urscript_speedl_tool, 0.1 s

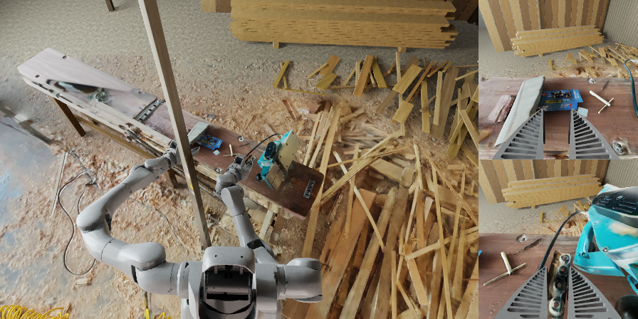R 65 1276 829, 35 58 73, 90 1 -43, 33. L -220 1227 891, 41 53 75, 88 0 -48, 41. Camera 1346, 1 83 55, 100 -2 0

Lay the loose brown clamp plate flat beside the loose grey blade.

speedl(in_tool([0.012, 0.003, -0.005, 0.01, 0.02, -0.01]), a=5) # right
rq_move(255) # right
speedl(in_tool([0.000, 0.000, 0.000, 0.00, 0.00, 0.00]), a=5) # left
rq_move(166) # left
